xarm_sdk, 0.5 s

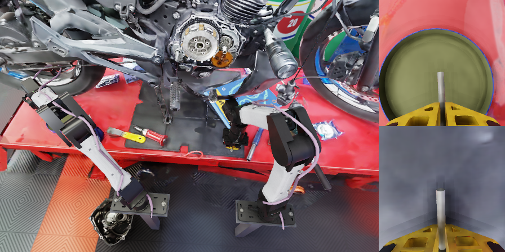R 263 -118 17, -1 -1 -100, -12 -99 1, 4. L 333 654 64, 31 32 -89, 76 -65 3, 4. Camera -197 41 856, 55 3 -84, 8 -100 1
right.set_servo_cartesian([263.3, -117.8, 17.0, 179.2, 0.4, -6.9])
right.set_gripper_position(40)
left.set_servo_cartesian([333.4, 654.1, 63.9, 177.9, -26.6, 50.6])
left.set_gripper_position(33)

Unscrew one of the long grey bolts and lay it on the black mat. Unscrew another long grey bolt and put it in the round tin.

right.set_servo_cartesian([260.6, -118.2, 16.4, 179.4, 0.2, -6.8])
right.set_gripper_position(0)
left.set_servo_cartesian([330.4, 646.4, 68.4, 178.0, -26.4, 50.4])
left.set_gripper_position(0)
